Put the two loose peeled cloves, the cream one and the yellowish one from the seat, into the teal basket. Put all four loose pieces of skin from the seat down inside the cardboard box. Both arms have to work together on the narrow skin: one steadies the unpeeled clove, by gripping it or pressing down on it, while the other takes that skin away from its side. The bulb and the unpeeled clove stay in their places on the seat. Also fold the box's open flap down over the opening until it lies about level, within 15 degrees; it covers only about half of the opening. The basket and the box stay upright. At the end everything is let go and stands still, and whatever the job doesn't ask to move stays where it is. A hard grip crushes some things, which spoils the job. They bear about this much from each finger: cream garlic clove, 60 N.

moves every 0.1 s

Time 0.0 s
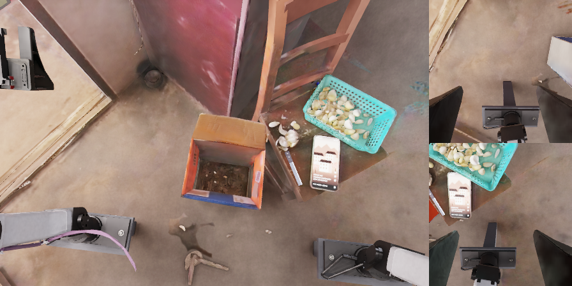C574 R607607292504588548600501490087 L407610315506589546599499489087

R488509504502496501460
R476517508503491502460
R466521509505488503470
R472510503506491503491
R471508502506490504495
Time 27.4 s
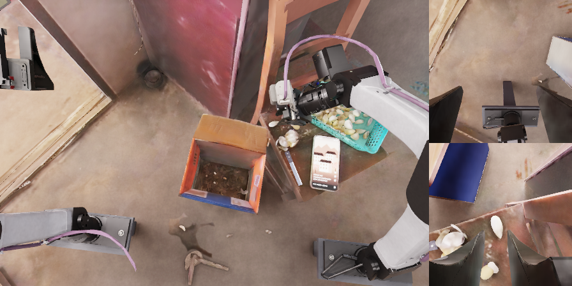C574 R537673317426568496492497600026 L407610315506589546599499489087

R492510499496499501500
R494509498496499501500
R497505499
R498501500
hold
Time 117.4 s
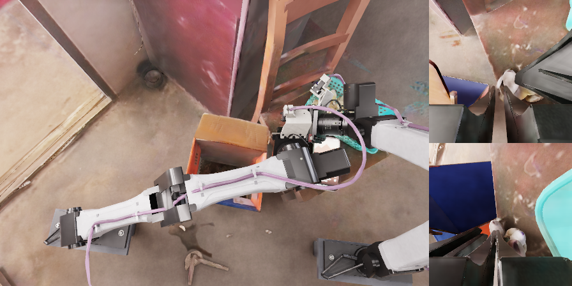C574 R545679307422558523562577516000 L541676303500564577600502499010

L498520499492500500500
L497521500491500500500
L494521500491500502500
L494518500491500501500
L494517501491500501500
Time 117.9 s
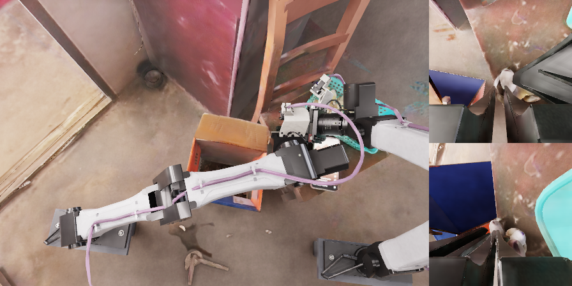C574 R545679307422558523562577516000 L541678303501568573600499499010

L494518501491500502500
L494518502493500502500
L495517502494500502500
L494517502495500503500
L495517502495500503500
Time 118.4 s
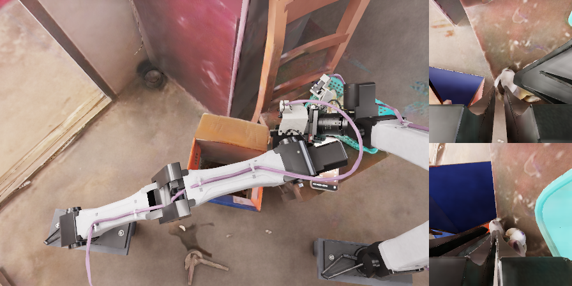C574 R545679307422558523562577516000 L541679303502570571600498499010

L495516502495500503500
L495516502496500503500
L496516502498500503500
L496515501499500503500
L495515501499500503500
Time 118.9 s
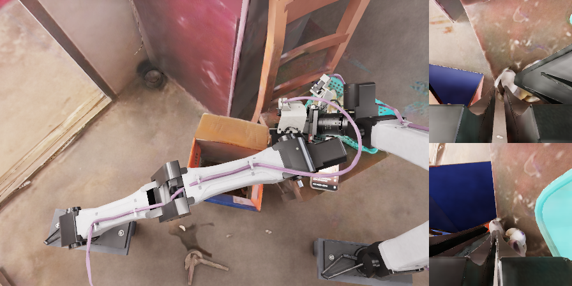C574 R545679307422558523562577516000 L541679304502572569600497499010

L495515501499500503500
L495515501499499503500
L495515501499499503500
L496514501499499503500
L496514501499499503500
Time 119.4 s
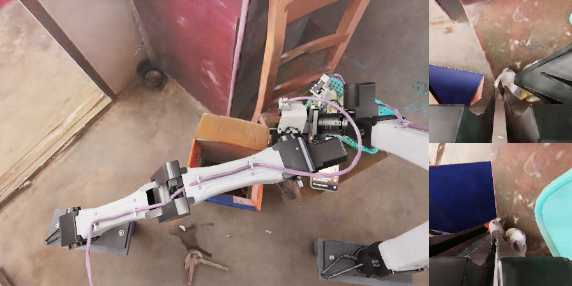C574 R545679307422558523562577516000 L541679304503573569600497499010

L496514501499499503500
L496514501
L496514501
L496514501
L496514501
L496509499
L496505497499500503500
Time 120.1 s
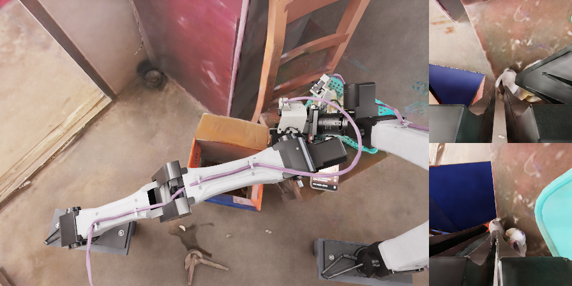C574 R545679307422558523562577516000 L540680304501573568600499499010

L497505497
L501499497
L503494495
L503494496
L503496496
L503498497
L503499497
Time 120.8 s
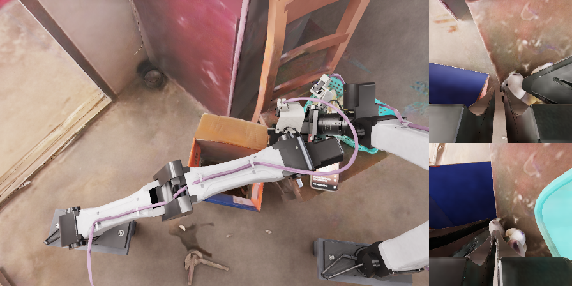C574 R545679307422558523562577516000 L539682304499574568600501500010

L502501498
L502502498
L502502499501500499500
L501502499
L501502498
